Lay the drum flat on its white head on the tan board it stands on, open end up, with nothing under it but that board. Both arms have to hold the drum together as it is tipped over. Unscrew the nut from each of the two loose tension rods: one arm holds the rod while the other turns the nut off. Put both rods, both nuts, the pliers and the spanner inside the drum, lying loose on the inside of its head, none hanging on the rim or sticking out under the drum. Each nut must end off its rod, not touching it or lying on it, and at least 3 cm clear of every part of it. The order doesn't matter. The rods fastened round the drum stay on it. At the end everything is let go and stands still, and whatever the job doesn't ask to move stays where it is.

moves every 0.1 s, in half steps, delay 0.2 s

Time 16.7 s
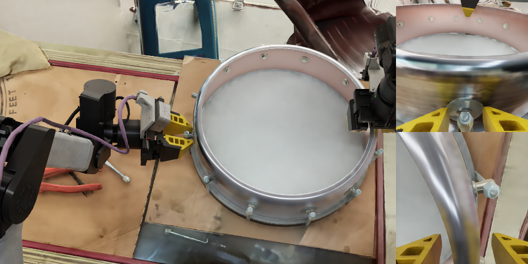C561 R576696364501600508600500493044 L492700366598519504506492400028

R483420507523508504500 L443470499445446523514
R471428482525504506500 L450478492431442523510
R457432448528498508500 L457492487423440523514
R447418438536494508500 L457502485418438521509
R448414440546488509500 L459504482420438521513
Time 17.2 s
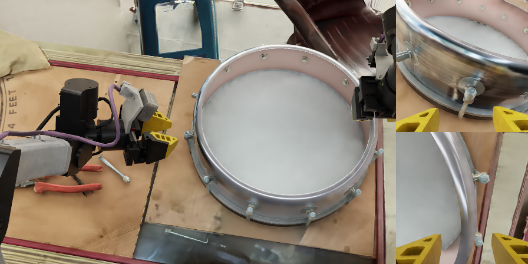C561 R575685363500599513600501493044 L482696366591535522533470410047

R449424446550486510500 L456502481424440520508
R453444445550482510494 L458498480431440521511
R455454445548480510494 L459490482436440520507
R454458443550478510493 L457482487441440522510
R452454441553478512500 L451480486445438521507
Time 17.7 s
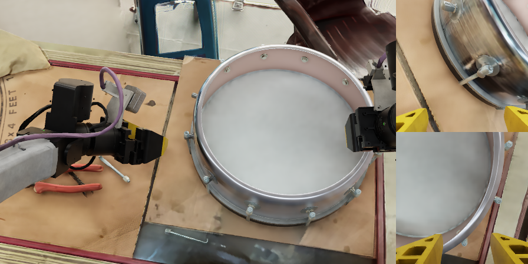C561 R566674347494594534600504506040 L474697363575558531564444448065

R451454437555476511494 L443482485447434525508
R451452435555476511500 L436486482450430526505
R453458435550476510494 L423486476452426530505
R455464432548478510500 L414486471455422534500
R462474443538482510500 L403486461457418535500
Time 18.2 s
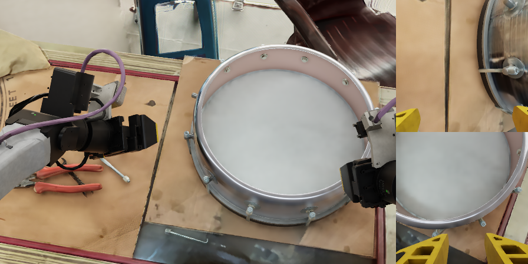C561 R557668330483581556597503526030 L465696361553578532584445494078

R470482452530486509500 L398486456459414537500
R483486481520494509500 L392484459464412538500
R489494498511498508500 L391482465466410540500
R495494507507502507500 L391480475474410541500
R495496507507504507500 L385486480479408544500
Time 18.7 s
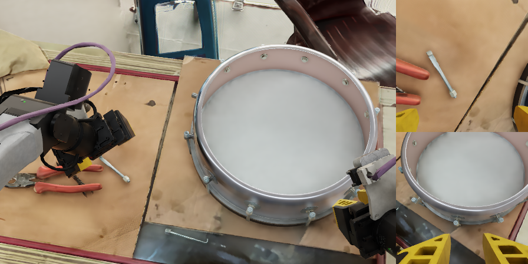C561 R551665318472569567592500539028 L450695355521594527584468545080

R497496507505504507500 L385502478484408549500
R497496507505504507500 L387510476487408555500
R497494505505504507500 L394514469493410558500
R498494502505504507500 L400512468498412561500
R498494500503504506500 L414516467501416559500
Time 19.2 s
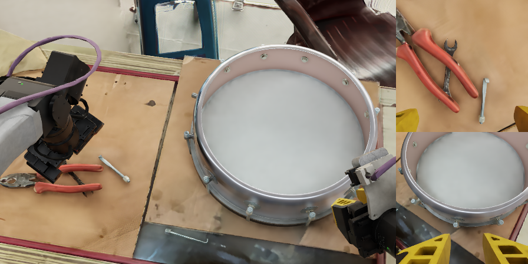C561 R551665319472568568592499540028 L434694353485597519555492583080

R498496500 L424520470503418556500
L444518479507430545500
L457512485508440537500
L470496489508460527500
L478486489505476519500
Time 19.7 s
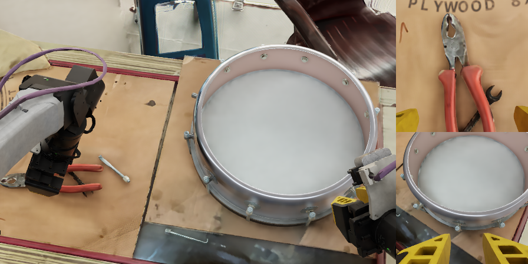C561 R550664319471566569593501538028 L422702349454589502511504599080

L482480487503486516500
L484482486498492514500
L486482486498496512500
L486482486496498513500
L488486488496500511500
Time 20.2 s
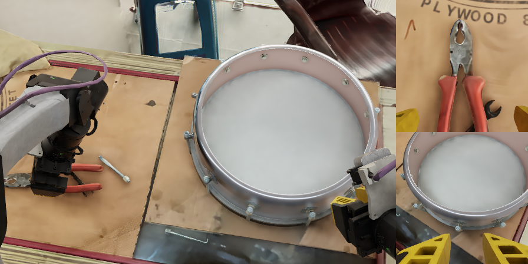C561 R550664319471566569593501538028 L421703350449586499498499600080

L492488491497500507500
L495494495
L497496496
hold
hold
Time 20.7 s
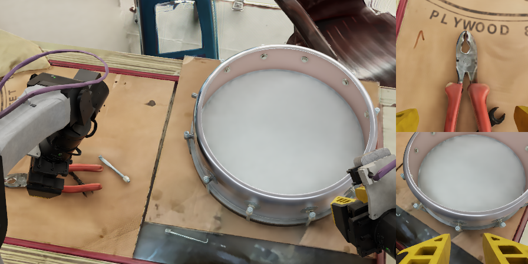C561 R550664319471566569593501538028 L419701348445583497497501600080

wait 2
L501520504
L501538504
L501540504
L499548504
L499550506
L499552504
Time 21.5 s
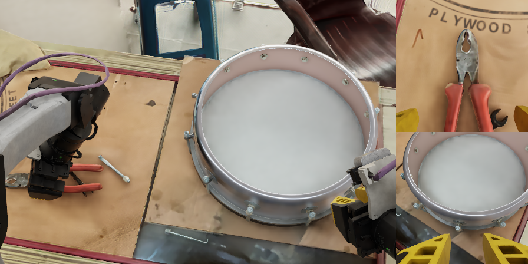C561 R550665319471566569593501538028 L419703348445584498497500600080

L501548504
L501542504
L501540504
L500538502
L500540500
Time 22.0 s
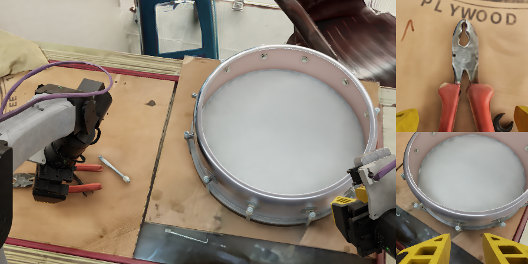C561 R550664319471566569593501538028 L419709349445584498497500600080

L500536500
L500532498
L500524498
L498522498
L497520496
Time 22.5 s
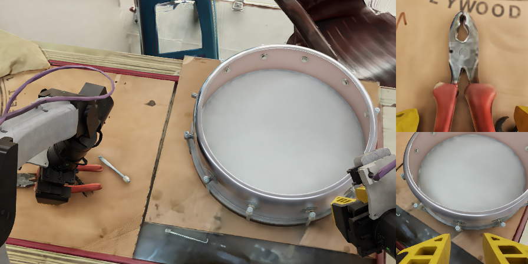C561 R550664319471566569593501538028 L419712349445584499497499600080

L497520496
L499518496
L500510498
hold
hold
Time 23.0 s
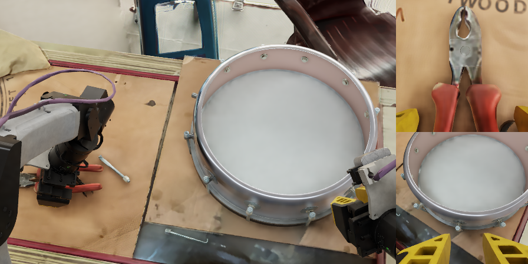C561 R550664319471566569593501538028 L419714349445584498497500600080

hold
hold
hold
L500500498498502500461
L500500500498502500461
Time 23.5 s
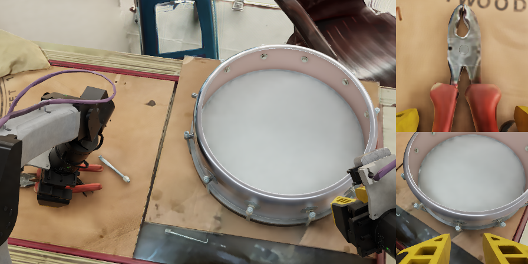C561 R550664319471566569593501538028 L419715349445584498498500600080

L500500500500500500479
L500500500500500500490
L500500500500500500490
L500500500500500500490
L495476485492500503490
L491452471485502505490
L505420483491510506490
L520388499499520504490
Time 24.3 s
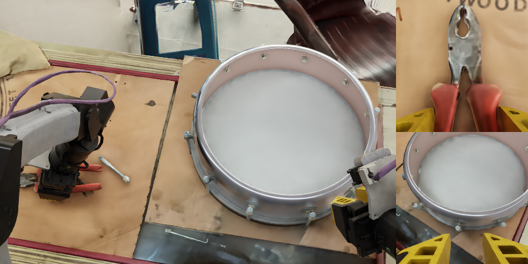C561 R550664319471566569593501538028 L419715348445584498498501600053

L550364518509542503490
L577352526514560500490
L592356519512572502490
L592364515511576504490
L590372518511576504490
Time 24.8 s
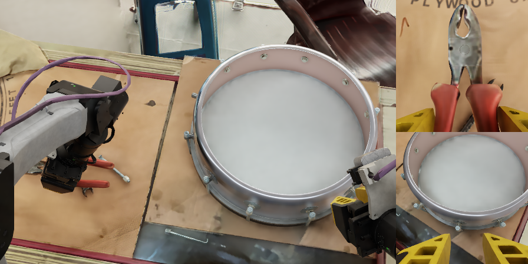C561 R550664319471566569593501538028 L429701349448585508519503598053

L593372525517576503490
L602378532520578501490
L615382534524578498490
L625396534525578494490
L638404538529578489490
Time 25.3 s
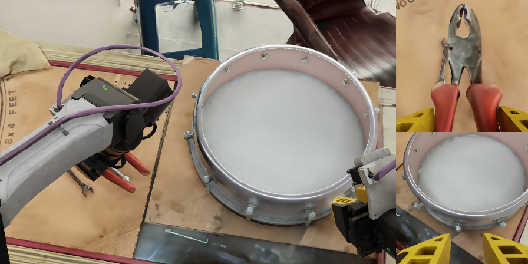C561 R550664319471566569593501538028 L450687351460586532565502576053

L648418537528580487490
L658426535526580486490
L666436536524582484490
L672442537521582482490
L674446535519582483490
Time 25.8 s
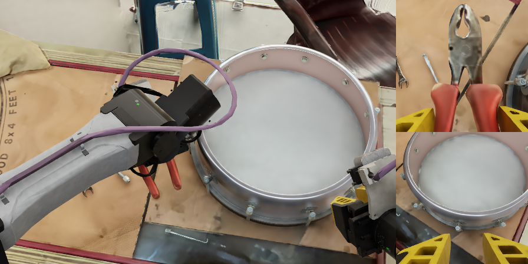C561 R550664319471566569593501538028 L474681352482586548594501534053

L677444532519584481490
L679438528519584479490
L678434526519586477490
L678432524519586477490
L676430522518586475490
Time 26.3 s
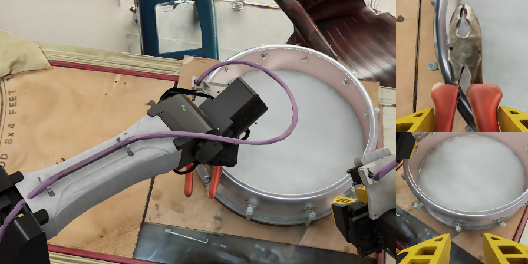C561 R550664319471566569593501538028 L501684353506588546598502483053

L681420531523582470490
L687410541529578467490
L672416547534566462490
L652426548538554461490
L609458535533538464490
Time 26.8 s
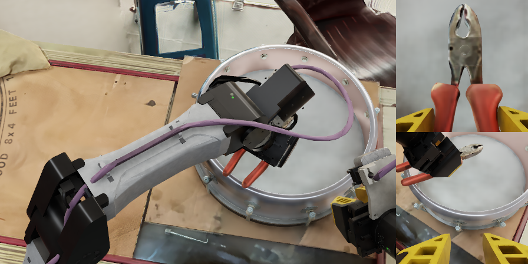C561 R550664319471566569593501538028 L529687357529588537579500439053

L586478531527526467490
L569492525523516468490
L560502523519510469490
L554514520516506471490
L547520517512504474490
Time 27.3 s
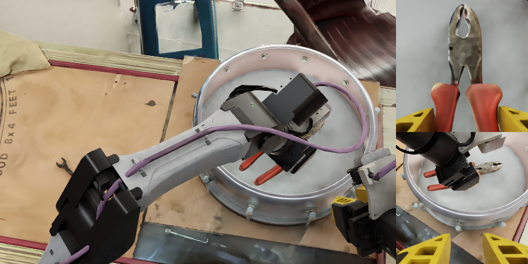C561 R550664319471566569593501538028 L537699359535588533566503424053

L552500520512504474490
L554490524512504474490
L554492524510502476490
L552500522509502478490
L550496520509502478490
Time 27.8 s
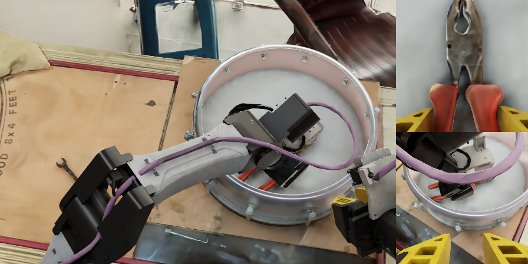C561 R550664319471566569592501538028 L536711358533589532565503424053

L550496522509502478490
L550494522509502478490
L550496522509502478490
L550494520509502478490
L550494522509502478490
L550494522509502478490
L550494522509502478490
L550494520509502478490
L550494522509502478490
L550494522509502478490
L550494522509502478490
L552494520509502478490
L500500500500500500490
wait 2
L504500497
L506500497500502498516
L504500497500500498516
L504500499500500498512
L508496501
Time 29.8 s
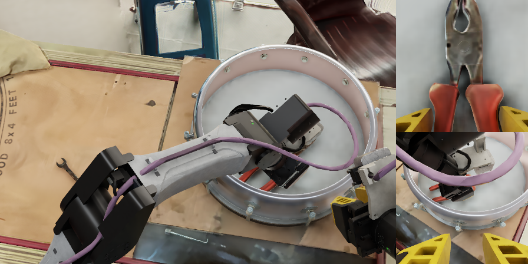C561 R550664319471566569592501538028 L536711358533589531564503424061

L509496503
L509494503
L507478503
L507460503
L504422497504500489500
L499384494509502480500
L474358476513502478500
L453338463514500475500
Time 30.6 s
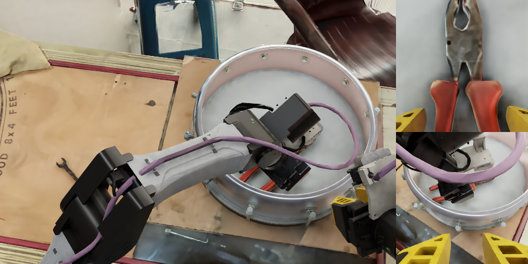C561 R550664319471566569592501538028 L535710357532590531564503424067

L437342464515494477500
L428358471515488479500
L408402481506472487500
L390436485499456494500
L372462497491440497500
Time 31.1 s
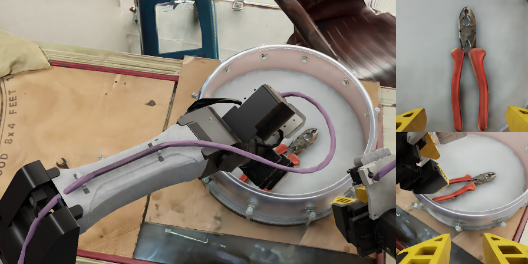C561 R550664319471566569592501538028 L523687349539585536566502424067

L357476503486428500500
L351478506484422499500
L353478506485420496500
L357480507487420494500
L361486506487420494500
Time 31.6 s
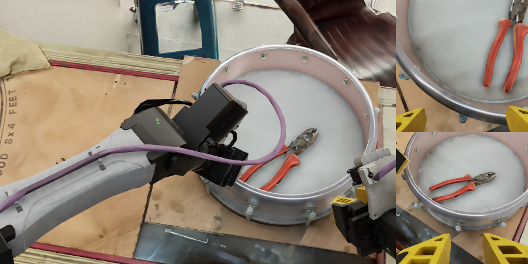C561 R550664319471566569592501538028 L499683348525588541587498452067

L366498510489422494494
L368510509489422494494
L371524507489424494489
L375532506489426496493
L377540504489430496488
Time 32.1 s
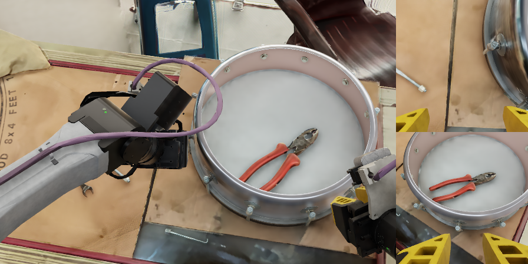C561 R550664319471566569592501538028 L474685350507592539600494497060

L377546504489432498491
L379548501490432500487
L383546505492434499492
L397544505494440499490
L405546503492446501494
